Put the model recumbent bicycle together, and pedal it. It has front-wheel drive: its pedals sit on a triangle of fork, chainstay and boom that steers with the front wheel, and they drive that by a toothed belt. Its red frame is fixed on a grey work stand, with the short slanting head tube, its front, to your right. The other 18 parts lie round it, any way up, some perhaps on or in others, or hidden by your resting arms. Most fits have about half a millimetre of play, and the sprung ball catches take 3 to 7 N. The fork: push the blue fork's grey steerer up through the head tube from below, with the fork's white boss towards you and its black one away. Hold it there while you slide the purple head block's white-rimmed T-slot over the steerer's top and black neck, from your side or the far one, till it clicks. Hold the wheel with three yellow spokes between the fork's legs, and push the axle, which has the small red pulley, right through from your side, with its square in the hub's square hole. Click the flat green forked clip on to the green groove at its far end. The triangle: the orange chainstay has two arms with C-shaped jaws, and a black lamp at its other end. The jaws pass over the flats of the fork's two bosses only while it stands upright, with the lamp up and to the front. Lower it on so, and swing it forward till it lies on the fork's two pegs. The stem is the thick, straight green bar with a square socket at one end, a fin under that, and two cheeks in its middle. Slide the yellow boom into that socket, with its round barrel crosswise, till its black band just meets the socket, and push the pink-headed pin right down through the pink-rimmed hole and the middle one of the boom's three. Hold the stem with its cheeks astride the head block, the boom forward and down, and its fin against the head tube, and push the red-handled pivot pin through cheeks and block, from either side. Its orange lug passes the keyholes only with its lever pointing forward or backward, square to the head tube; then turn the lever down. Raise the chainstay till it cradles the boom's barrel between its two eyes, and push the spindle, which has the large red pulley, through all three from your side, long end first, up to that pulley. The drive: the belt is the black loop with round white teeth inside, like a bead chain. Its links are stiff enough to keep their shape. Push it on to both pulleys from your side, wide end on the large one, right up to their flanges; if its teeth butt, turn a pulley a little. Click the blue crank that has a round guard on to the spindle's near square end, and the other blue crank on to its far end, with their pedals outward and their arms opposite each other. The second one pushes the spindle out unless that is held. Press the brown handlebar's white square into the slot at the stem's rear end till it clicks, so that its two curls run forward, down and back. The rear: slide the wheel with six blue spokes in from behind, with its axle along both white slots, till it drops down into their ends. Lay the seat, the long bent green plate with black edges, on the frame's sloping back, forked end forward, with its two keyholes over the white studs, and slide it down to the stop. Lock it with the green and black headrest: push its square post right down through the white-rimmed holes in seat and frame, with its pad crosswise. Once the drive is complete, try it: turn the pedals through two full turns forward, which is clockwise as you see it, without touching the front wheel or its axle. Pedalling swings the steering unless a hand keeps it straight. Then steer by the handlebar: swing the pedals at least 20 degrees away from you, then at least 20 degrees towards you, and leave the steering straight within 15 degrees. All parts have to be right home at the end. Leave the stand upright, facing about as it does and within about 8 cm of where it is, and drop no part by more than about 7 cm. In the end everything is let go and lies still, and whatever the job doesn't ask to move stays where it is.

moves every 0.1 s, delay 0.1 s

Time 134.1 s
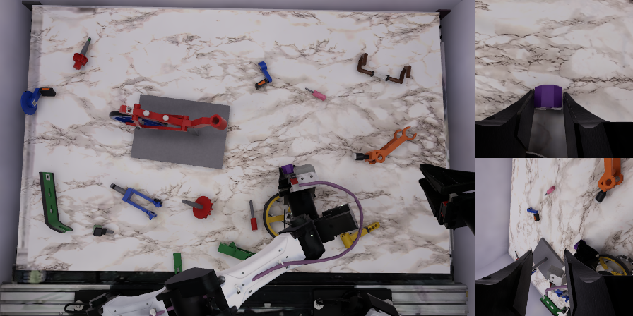C585 R589645256499571571529568432037 L534704262480538590597494524028

L501501499499501500473
L501502499499501500473
hold
hold
hold
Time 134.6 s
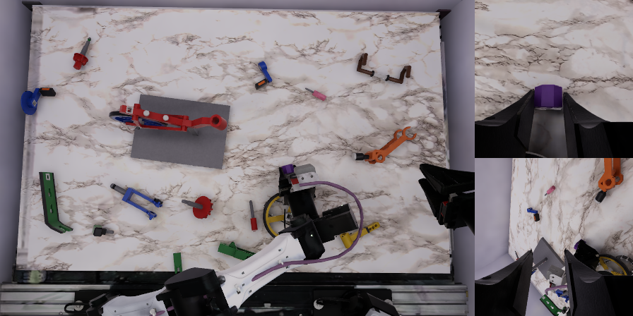C585 R589645256499571571529568432037 L534704262481538590597494523028

hold
hold
hold
hold
hold
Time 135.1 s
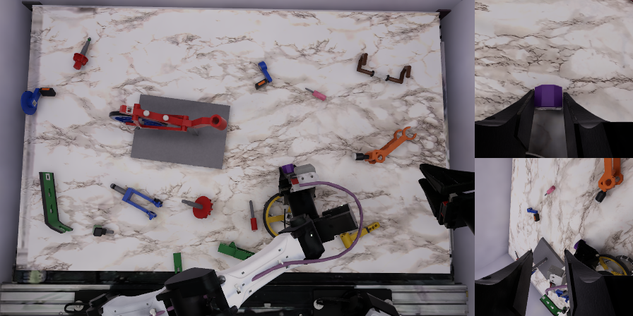C585 R589645256499571571529568432037 L534704263481538591597494523028

L499486499
L499471499
L499470499
L492460506496501497490
L485450515495501495490
L481442521494501493490
L477433524495501491490
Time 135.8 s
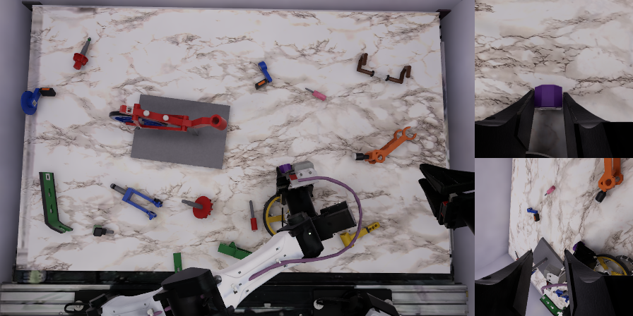C585 R589645256499571571529568432037 L530701265480544588597497523028

L479432522496503490490
L481438516496505491490
L483440514497506490490
L484439514499507489490
L484440514500507489490
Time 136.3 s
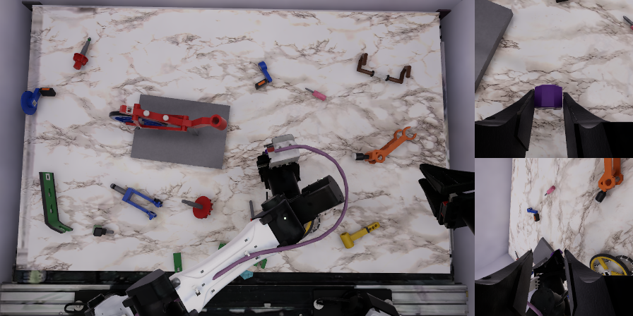C585 R589645256499571571529568432037 L520687272485552584597493522028

R490500505500495499507 L484436514502507488490
R480500509499490498507 L485433513504508487490
R474500512499487497506 L485436511504508487490
R466500516499484496508 L484434510506509487490
R466498517500482495507 L484433510507510487490
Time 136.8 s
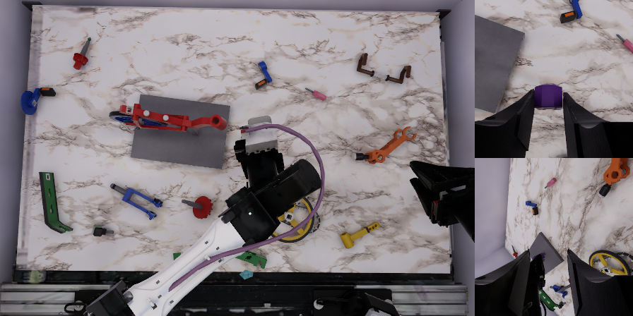C585 R582646258493572569535567434045 L511673277494556583597485517028

R470497516501484495505 L486438508508510488490
R467496516502482494507 L487438507509510488490
R462496516502480494507 L488439506510510488490
R469496514503483494505 L493448504509508490490
R466496514503482494500 L493450503509508490490
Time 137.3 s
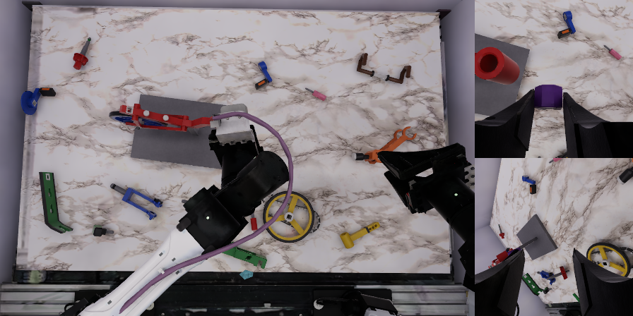C585 R568646262481573566551565443056 L503661279505554584597478508028

R465497513504482494500 L493451503510508490490
R470496513504484494500 L494458501509507492490
R464497513505482494500 L490455502510507492490
R463497514506482494500 L489451502511508491490
R468495513506484495500 L491455501510507491490
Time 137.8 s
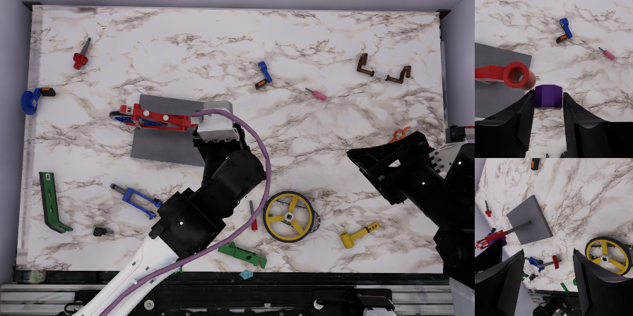C585 R556648263472574561563562453056 L498657279513552585597475501028

R463495514507483495500 L488458501511508492490
R462496513507482495500 L487461501511509493490
R466495513508484495500 L488466501510508494490
R461497512508482495500 L487470501509507495490
R460498511508482495500 L489473500509508495490
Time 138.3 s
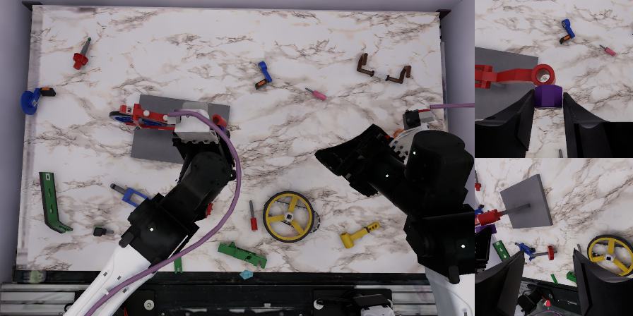C585 R543649264464575556573560468056 L491655279519550584596474495028

R465496511508484496500 L493475499509507495490
R460498510509482496500 L489470503509504495490
R458499509509482496500 L488462508510501494490
R463497509509484496500 L490460509510500494490
R460498508510483496500 L481456512509497494490
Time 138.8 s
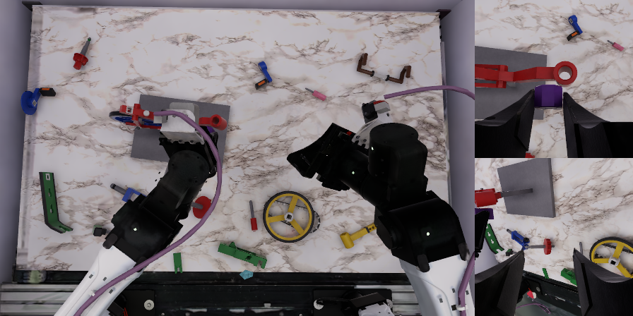C585 R529652264456575550581557486056 L485656279520551584597475493028

R460499508510483496500 L474452514509495495490
R462499508510484496500 L472451515509494495490
R458501506510483497500 L468444516510493495490
R458502505510483497500 L467441516510492494490
R459502505510484497500 L467441515510492495490
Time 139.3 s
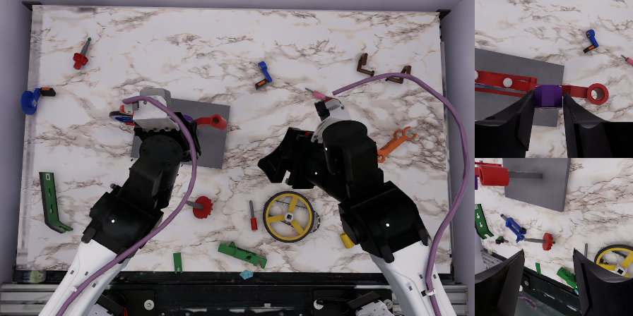C585 R517655263451574545584554503056 L473653285511551585597475502028

R456503504511483497500 L465441515510492495490
R455504504512483497500 L464443514509492496490
R457504503512483497500 L466447513508492496490
R456504503512483497500 L465449514508492497490
R455505502512483497500 L465453515507492497490
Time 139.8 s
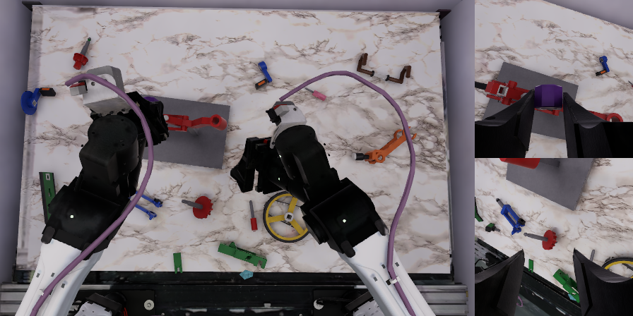C585 R503659260446575540584549522056 L458642291500548588595473515028

R456505502512484498500 L467459516506492498490
R453508500512483498500 L479468513505495498490
R452510498513483498500 L492476507505499498490
R455508499513484498500 L501480503505501498490
R454510498513484498500 L504479503505502498490
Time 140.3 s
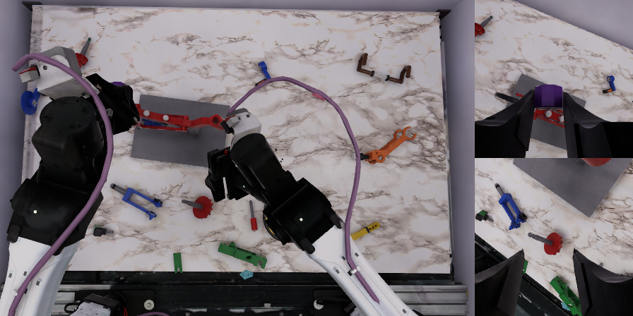C585 R489666256443575534581542542056 L449637294493548588594473522028

R453511497514484498500 L504478503506502498490
R454510499513485498500 L504478503506501498490
R453513496514485498500 L504478504506501498490
R453514495514485498500 L503482503505501499490
R456514495514486499500 L502489502504501499490
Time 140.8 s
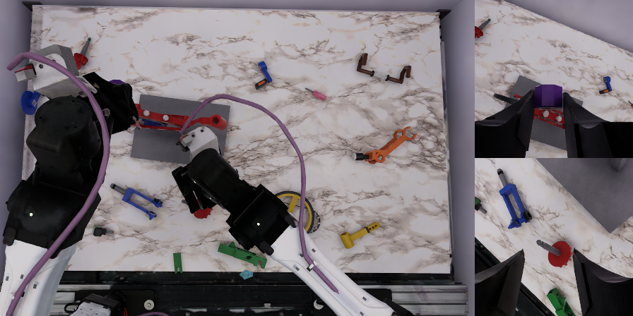C585 R476673252442575531575534557056 L449634295494545589594472521028

R455516493514485499500 L501496501
R454517493514485499500
R455516493514486499500
R455518492514486499500
R456519490515486499500
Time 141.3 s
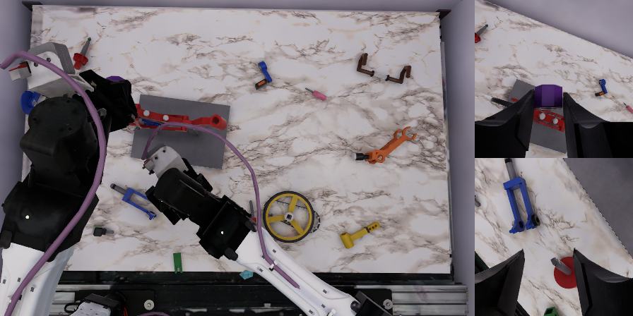C585 R463683246441576528565523573056 L450631295495543590594470519028

R461515493513488499500 L500502499
R463515493513489500500 L500503499
R465513494513490500500 L500503498
R471508498511493501500 L499502498
R473508497510493501500
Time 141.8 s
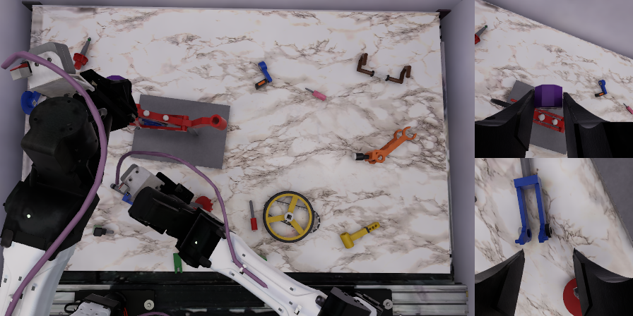C585 R454692241442576528556513582056 L450632295495543590594470519028

R474506498509494501500
R475505498509494502500
R477503498508495502500
R479503498507495502500
R481502498506495502500
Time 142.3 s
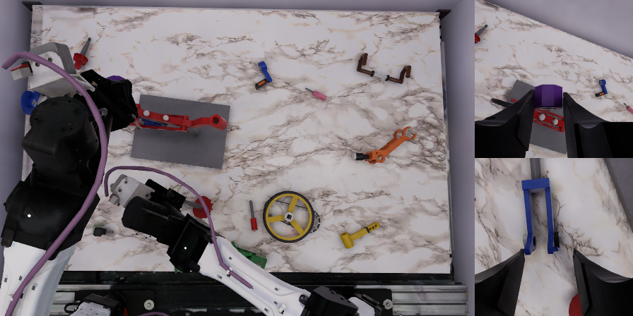C585 R450695239442576529553508585056 L450632295495543590594470519028

R481503499506496502500
R481503498506496502500
R480503497506495502500
R479503497506495502500
R481500498506496502500
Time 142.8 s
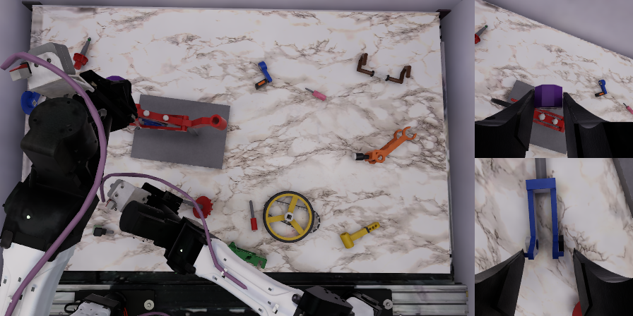C585 R448698238442576529550505587056 L449631295495543590594470519028

R483498500505497503500
R486498501504497503500
R486498501504498503500
R487498501504498503500
R487498501504498502500
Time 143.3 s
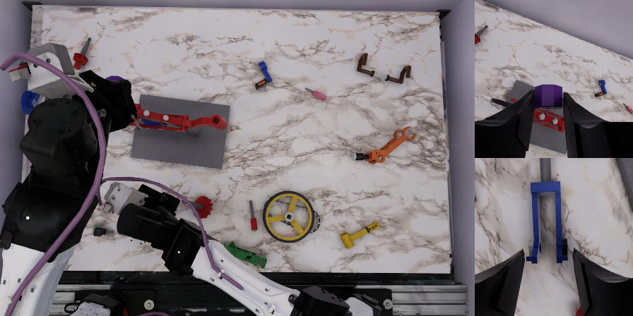C585 R447698238441575530549504587056 L449631295495543590594470519028

R488498500503498502500
R491498500502498502500
R495498500
R499498501
hold
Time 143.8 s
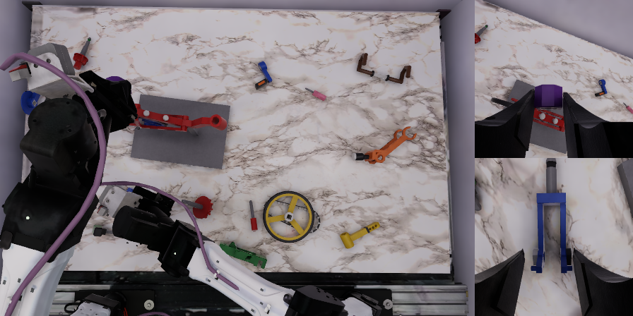C585 R444698238439573531547502588056 L449632295495543590594470519028

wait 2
R497505503
R492511506499500499500
R492511505
R493515505
R496515504
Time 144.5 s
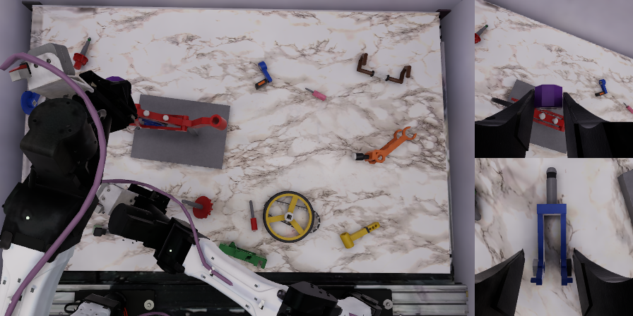C585 R441701239439573531547502588056 L449632295495543590594470519028

R495511505
R495510505
R497510504
R498507503
R498507503
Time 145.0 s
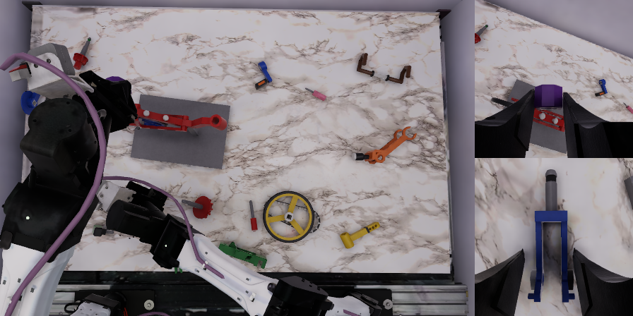C585 R438704240439573531547502588056 L449632295495543590594470519028

R498507503
R497508503
R499507503
R500506502
R502504501
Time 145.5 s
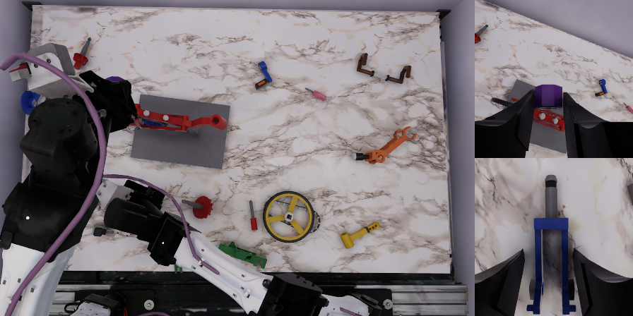C585 R437706241439573531547502588056 L449632295495543590594470519028

R502502501
R502502501
R502502501
R502502501
R502502501
R503503501
R503503501
R503502500
R502502499
R502502499
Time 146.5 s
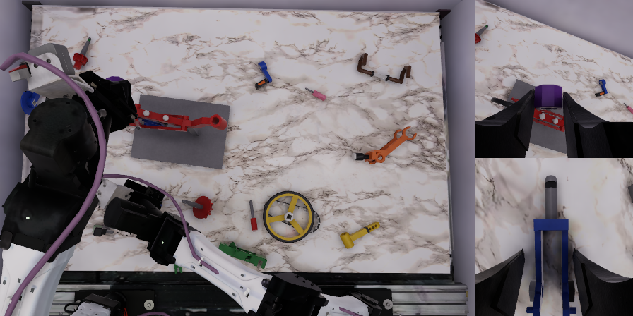C585 R437706241439573531547502588056 L449632295495543590594470519028

R501501499
R501501499499500500460
R501500500499500500460
R500500500500500500460
R500501500500500500465
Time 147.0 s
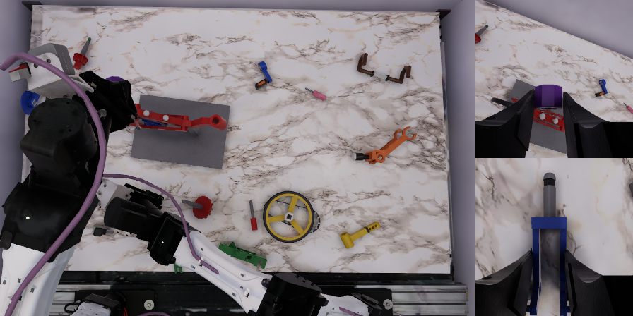C585 R437706241440574531547502588036 L449632295495543590594470519028

R500501500500500500464
R500501499500500500464
R500500500
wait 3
R501485499
R501469499
R509450498502503501490
R515433498505505504490
R523420497508507506490
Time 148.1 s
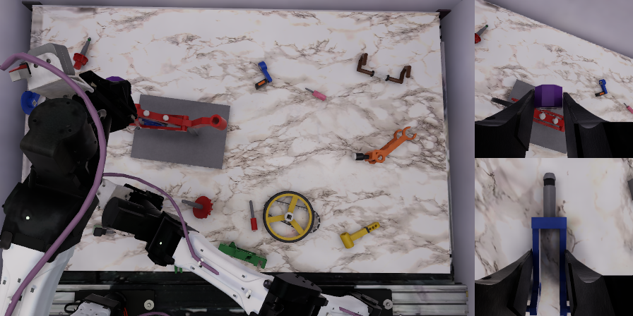C585 R439704240443577529547502588036 L449632295495543590594470519028

R519424500508507508490
R519416500510509510490
R523420499510510510490
R533426495510512508490
R540426493510513509490
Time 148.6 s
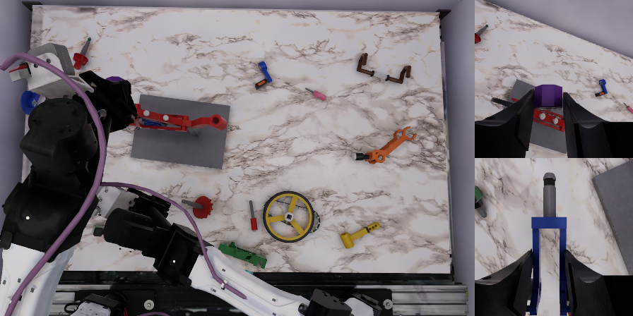C585 R448683240442572539553497585036 L449632295495543590594470519028

R543422492510514511490
R546423492510515512490
R549427493510516512490
R553435494509518512490
R557443494508518512490
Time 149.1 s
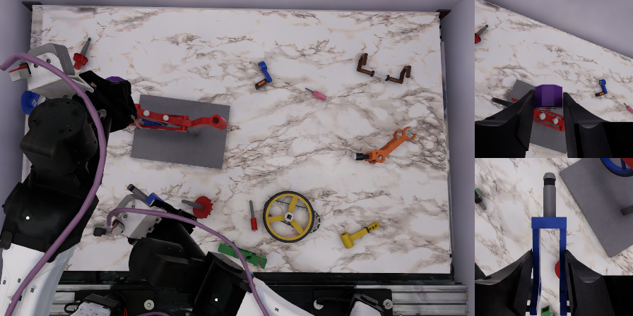C585 R465662237443563553565494576036 L449632295495543590594470519028

R555453495507518512490
R553459497507518512490
R547465499506517511490
R547470501506518511490
R549473502505519512490
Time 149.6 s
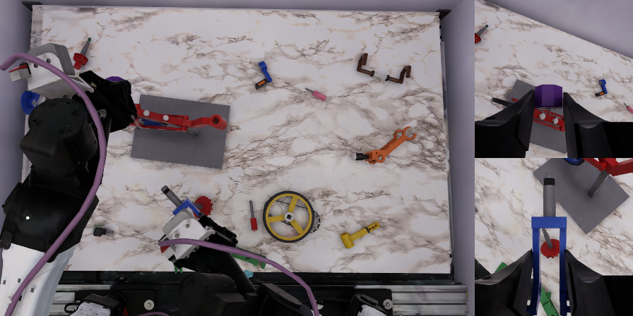C585 R482650235447555565576496565036 L449632295495543590594470519028

R549477503505519512490
R551478505505520513490
R552480507505521514490
R547484508504520513490
R547487509504521514490
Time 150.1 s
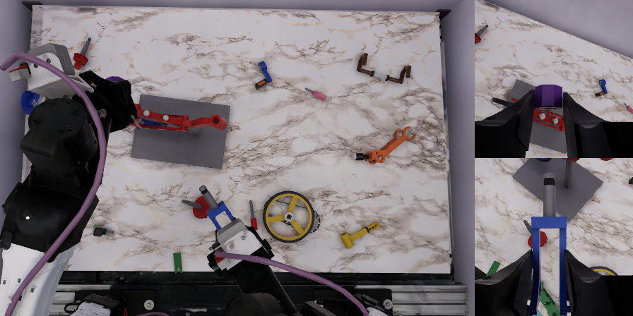C585 R497648233454550574585501553036 L449632295495543590594470519028

R547490509504522515490
R539493508504519513490
R541494510504521514490
R541495512505523515490
R545502515504526516490
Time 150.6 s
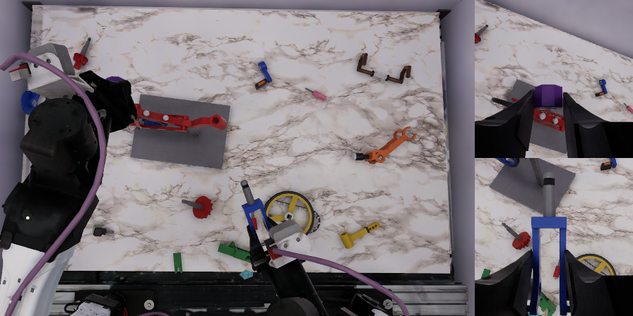C585 R512649234464546581593509536036 L449632295495543590594470519028

R547505516504527516490
R543506519503528516490
R539509521503528516490
R535513524502528514490
R533517526501528513490
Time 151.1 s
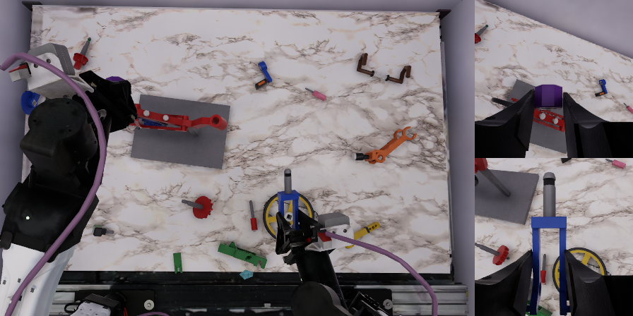C585 R529658240486546588598519506036 L449632295495543590594470519028

R529519530500527510490
R525522533499526508490
R518518527499520506490
R515520527498518504490
R513520528498516502490
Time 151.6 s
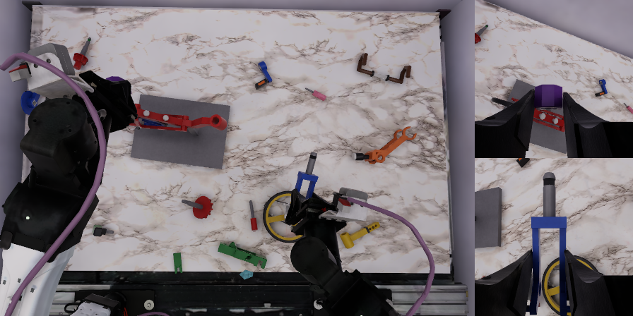C585 R538668249506552585595522479036 L449632295495543590594470519028

R511520529497515501490
R509521531496513500490
R505516533497512502490
R503513534497510502490
R502518534496509501490
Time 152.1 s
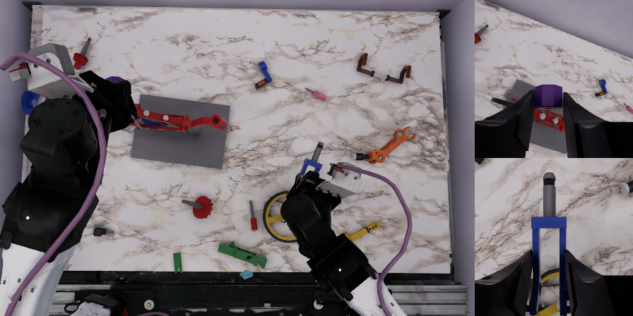C585 R543682258522563575592512463036 L449632295495543590594470519028

R502521531495507500490
R501520529495506500490
R500510522498505501490
R500506519500504501490
R500504516501503501490
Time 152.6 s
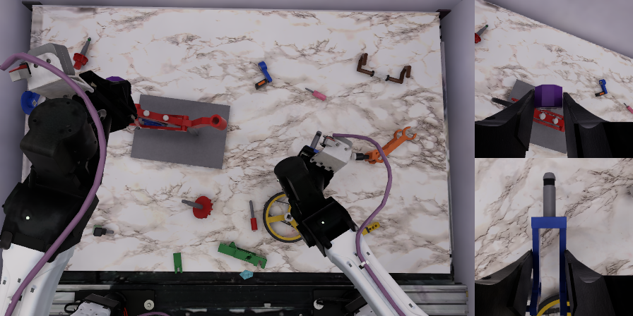C585 R544693265527571565590505457036 L449632295495543590594470519028

R501505516500503501490
R502506515500504500490
R501503514501503500490
R501500512502503500490
R501498512502502500490
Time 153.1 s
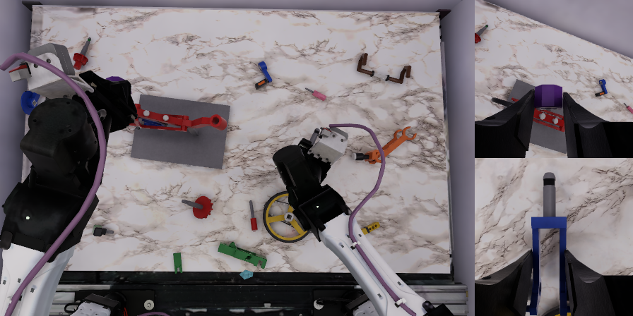C585 R544699268529574560590502456036 L449632295495543590594470519028

R502498512502503500490
R502499512502503500490
R502498511
R502496509502502499490
R501493508503502500490
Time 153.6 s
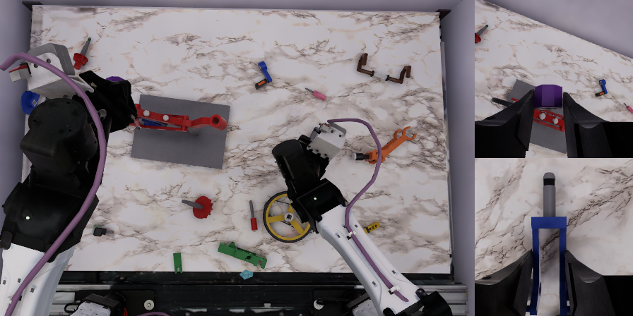C585 R545702270529576558589500454036 L449632295495543590594470519028

R501491508504502500490
R502492506503502500490
R502492506503502499490
R502492505503502499490
R502494504503501499490
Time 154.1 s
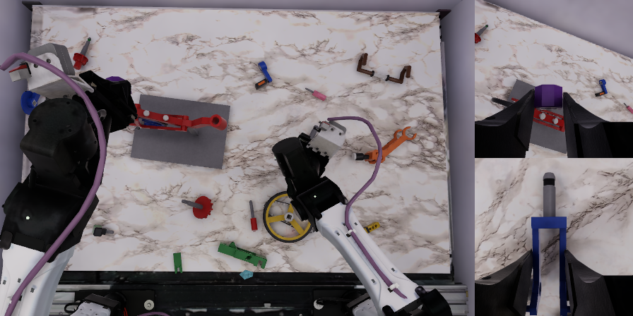C585 R544700271529575559589502454036 L449632295495543590594470519028

R503497501
R504498500
R504498500
R503498500
R502499500
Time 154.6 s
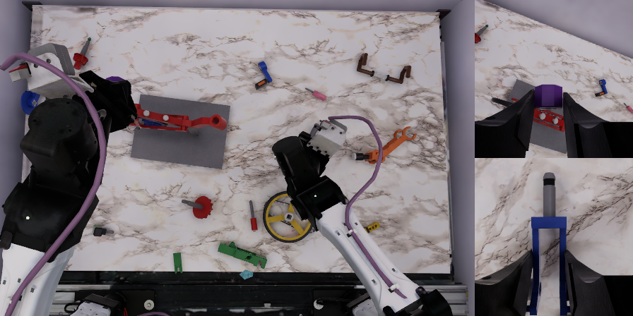C585 R545700272530575560589501454036 L449632295495543590594470519028

hold
hold
hold
hold
R501500498
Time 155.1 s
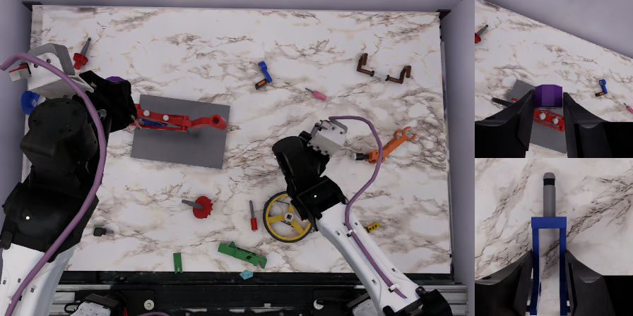C585 R545700272530574560588502453036 L449632295495543590594470519028

hold
R500498500
R499497500
R499504500
R499511499
R499516499
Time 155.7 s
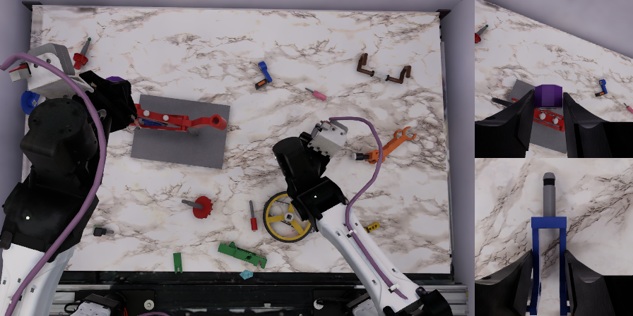C585 R545701271530574560588502453036 L449632295495543590594470519028

R499518499499500499490
R498515501
R498515501
R499516500
R500516498497500499490
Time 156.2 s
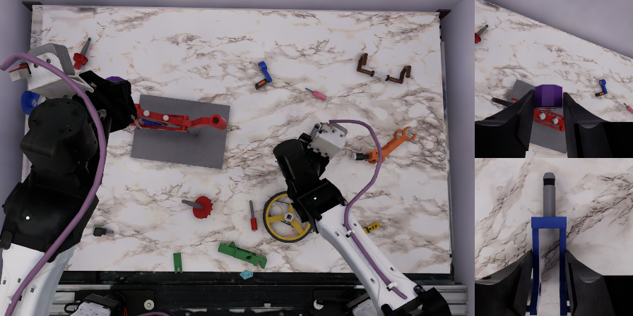C585 R545702272530573562588504453036 L449632295495543590594470519028

R500516498497500498516
R500516498497500498516
R500515498496500498515
R500516496496500498500
R500516495495500498500
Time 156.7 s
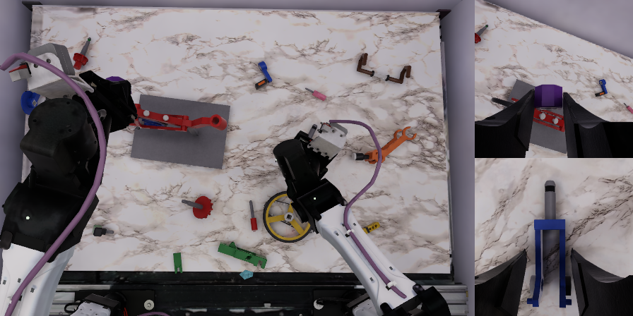C585 R545703272530573562588503453051 L449632295495543590594470519028

R500511496497500499500
R500505498
R499491497
R498482495
R498470493497500501500
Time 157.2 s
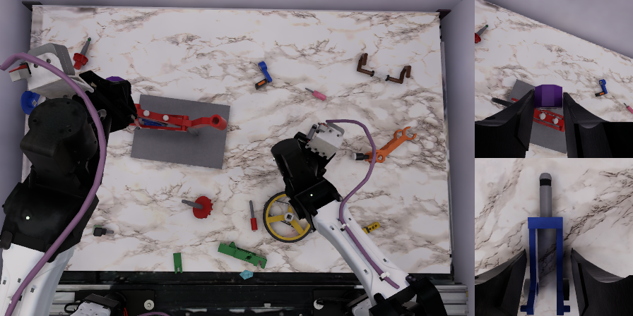C585 R546706271532574559588500453051 L449632295495543590594470519028

R496456493496500503500
R495458497492500507500
R495467498488500511500
R498484496481500514505
R500496493476499514505
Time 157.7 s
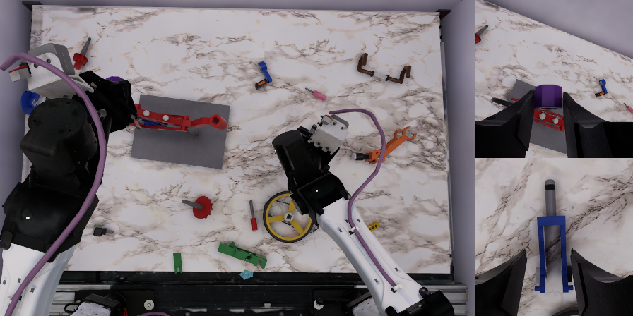C585 R545696272529578555588500453052 L449632295495543590594470519028

R498504491474498515506
R495508488472497515500
R493506486472496515500
R493502487472496515500
R493501487473496516500
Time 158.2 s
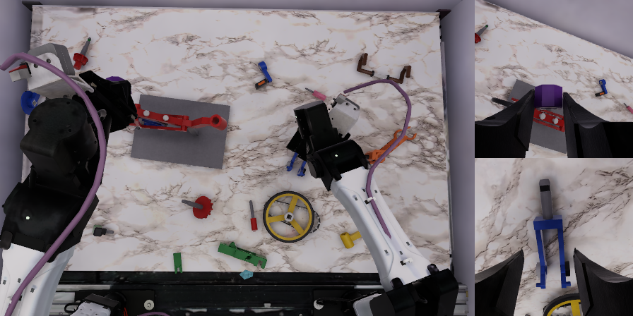C585 R547697275516594530586501450057 L449632295495543590594470519028

R494500485472496516500
R494500483472496516500
R494498483472496517500
R493496481478496513500
R492494480484496510500
